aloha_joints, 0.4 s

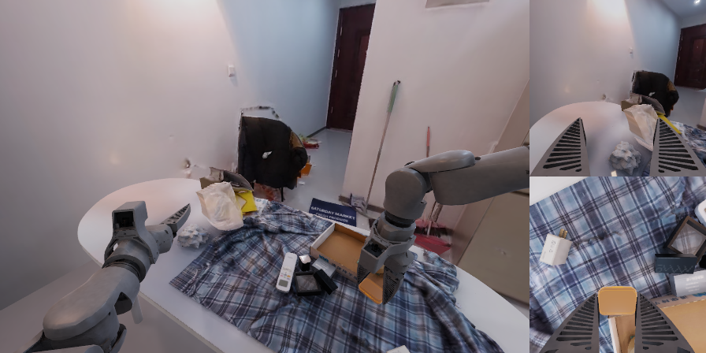R joints 54 -67 -147 -127 3 -17 60, 251 -269 64, 1 0 -100, 81 58 1, 62. L joints 106 -3 -6 -159 -2 44 3, 360 300 256, 97 15 -17, 15 -99 0, 119. Base. Camera -124 25 605, 89 0 -46, -1 -100 -1
[1.844, -0.052, -0.098, -2.781, -0.029, 0.761, 0.055, 0.99, 0.938, -1.173, -2.572, -2.219, 0.060, -0.303, 1.053, 0.52, 0.000, 0.000, 0.000]

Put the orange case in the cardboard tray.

[1.844, -0.052, -0.098, -2.781, -0.029, 0.761, 0.055, 0.99, 0.962, -1.159, -2.600, -2.220, 0.081, -0.302, 1.040, 0.48, 0.000, 0.000, 0.000]
